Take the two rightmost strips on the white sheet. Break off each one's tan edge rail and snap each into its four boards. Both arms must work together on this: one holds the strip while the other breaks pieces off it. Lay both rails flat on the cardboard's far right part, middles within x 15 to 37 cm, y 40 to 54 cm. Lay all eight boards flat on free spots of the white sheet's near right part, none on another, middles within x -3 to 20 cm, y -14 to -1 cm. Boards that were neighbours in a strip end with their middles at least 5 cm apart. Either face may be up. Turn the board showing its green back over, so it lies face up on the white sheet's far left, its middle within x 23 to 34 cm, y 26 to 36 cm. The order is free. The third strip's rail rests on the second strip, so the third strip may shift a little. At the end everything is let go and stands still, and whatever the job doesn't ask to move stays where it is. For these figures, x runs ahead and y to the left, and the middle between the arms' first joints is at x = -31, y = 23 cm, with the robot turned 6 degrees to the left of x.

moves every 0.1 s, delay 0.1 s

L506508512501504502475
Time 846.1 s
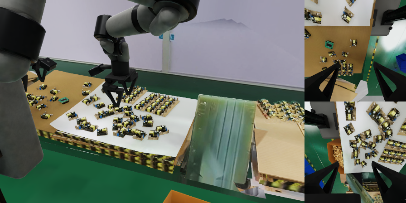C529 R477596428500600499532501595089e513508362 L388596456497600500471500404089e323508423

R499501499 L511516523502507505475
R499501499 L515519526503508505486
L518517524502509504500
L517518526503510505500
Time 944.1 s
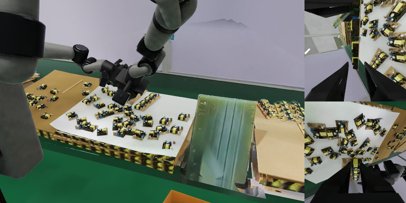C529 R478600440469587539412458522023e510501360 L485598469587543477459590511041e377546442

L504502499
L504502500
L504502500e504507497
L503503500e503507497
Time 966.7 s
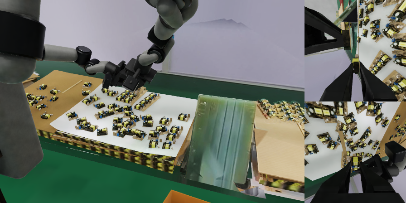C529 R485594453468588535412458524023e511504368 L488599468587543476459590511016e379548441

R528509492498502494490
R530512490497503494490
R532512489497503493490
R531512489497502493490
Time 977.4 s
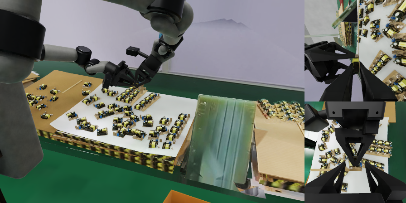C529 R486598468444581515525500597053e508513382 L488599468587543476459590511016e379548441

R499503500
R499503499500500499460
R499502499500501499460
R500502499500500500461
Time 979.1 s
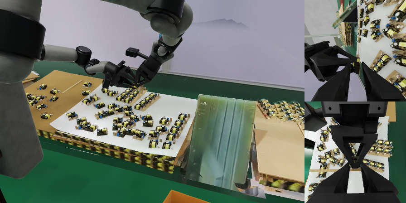C529 R486599468444582516526499597029e508514382 L488599468587542476459591511029e378548441

hold
L486495503
L474489506
L469486503505502505500
L472488496509504511500
R503501500498504497490 L475483486512505513500
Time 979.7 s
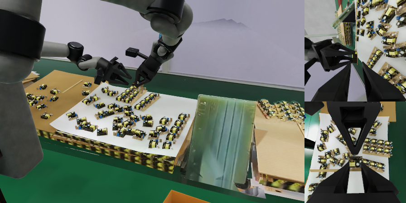C529 R486599468444582516526499597029e508513382 L478596469585548477454588514029e370544443

R506502500497508494490 L475480484513504513500
R507501500497509492490 L478485482512504513500
R509495504498510492490 L482491484512504514500
R510495504497510492490 L490494481512505514505
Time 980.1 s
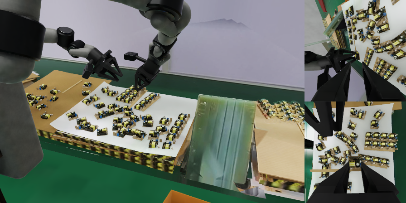C529 R487602466453587515535503594029e508512382 L470590462573566482440574531029e359533444

R509497503497510492490 L494494479512505513505
R508498503497510492490 L499498477512505513500
R505498504497509493490 L502502475511505513500
R504498504497509493490 L508506472511505513500
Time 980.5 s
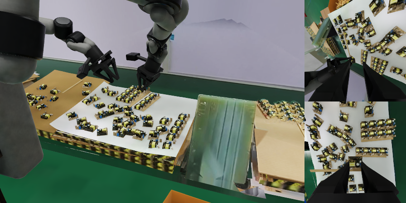C529 R492603466466593516549503587029e507509382 L467590455557582491429554546033e358525445

R505498503497509492490 L515506467511506512500
R505498503497509492490 L518507469511507512500
R505498504497508493490 L517507474511506512500
R501497504499505496490 L512503484507504508500
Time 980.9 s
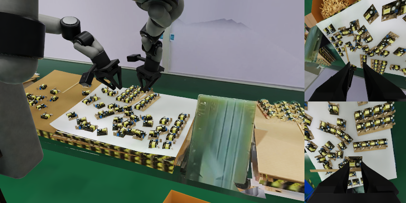C529 R495604466478597514561502580029e506508385 L472594445540592501425532557033e367523446

R502498503499505496490 L511506492507504508500
R506499502498507494490 L510510498509503510500
R503499503498506495490 L510508493507504508500
R500497505500502498490 L511503492505504505500
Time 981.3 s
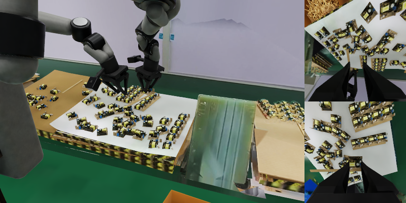C529 R496604465486598512567501574029e505508387 L476597442528595510424516563033e377523446

R502496504 L508505499505503505500
R504496504 L506506500504502505500
R504496503 L506504497504502504500
R504497503 L505504498503502504500
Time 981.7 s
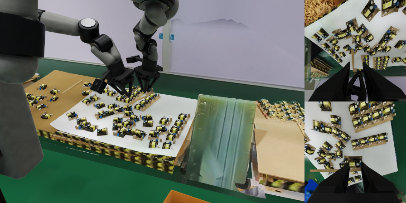C529 R495604466486598511567501574029e504508388 L479598442523596515425508565033e383523445

R504497503 L504504498503502503500
R504497503 L504503499503502503500
R504497503 L504504498503502503500
R504497503 L504503499502502503500
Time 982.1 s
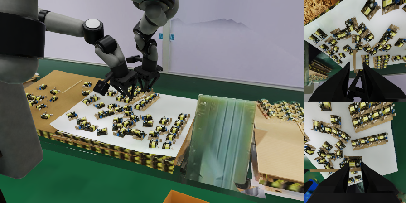C529 R495604466487598511567501574029e504508388 L481599442519597517425503566033e387523444

R503497503 L501502499
R501498502
hold
hold
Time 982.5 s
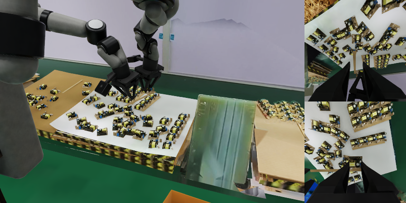C529 R496604466487598512568500574029e504508388 L482600442518597518426501567033e389523444

L502508498
L505517497
L506518497
L505516496
L504510498
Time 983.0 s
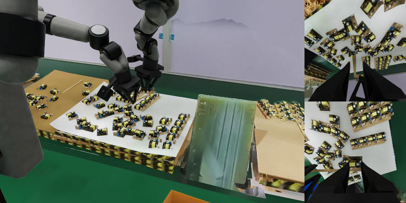C529 R496604466487598512568500574029e504508388 L483605442516597520426499567033e392525443

L503508498
L502505497
L502504496
L501503496499501499467
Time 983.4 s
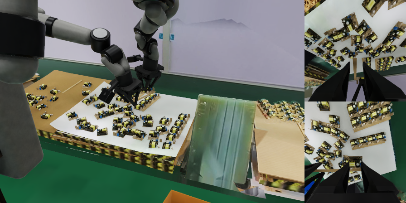C529 R496604466487598512568500574029e504508388 L483607443517597520426499567033e392527443

L501502497499501499467
L501502498499500499481
L500501498500500500495
L500501498500500500495
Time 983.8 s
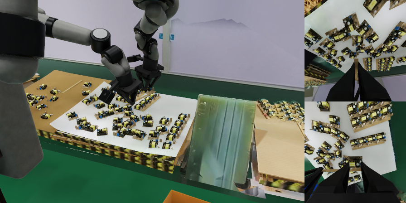C529 R496604466487598512568500574029e504508388 L484607442517597519426500567006e393527442

L500502498499500500495
L503502493
L507501490
L508502488
L507501489
R498499501 L507500488
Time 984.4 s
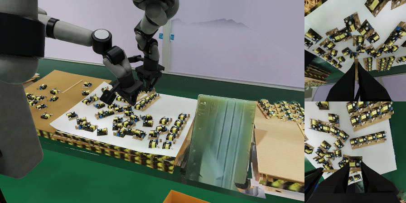C529 R497604466488599512568500573029e504508388 L485608441516597520426498567006e394528442

R498499501 L507500488
L508500487
L506501489
L503502492
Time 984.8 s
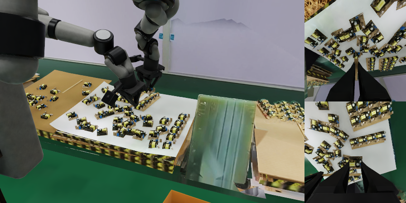C529 R497604466488599512568500573029e504508388 L487607438517597520427499568006e396528441

L503502493
L503502494
L502502495
L500502497
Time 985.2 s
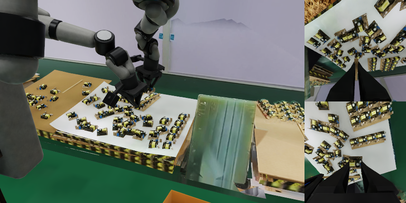C529 R497604466488599512568500573029e504508388 L489607437518597519427500568006e397529441

L499502498
L500502498
L500501498
L500501498
L500501498
hold
L500501498
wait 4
L490503489
L481505479
L472507474
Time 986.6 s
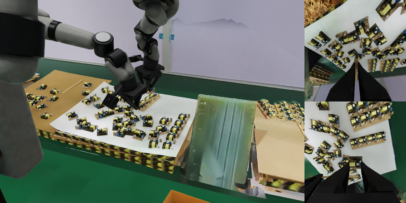C529 R497604466488599512568500573029e504508388 L487608433518597519426500567006e395529441

L471507482
R514504494500496500490 L468505499501499500495
R527508489500492500490 L467501513502498499495
R533509485499494499490 L474500519502497499495
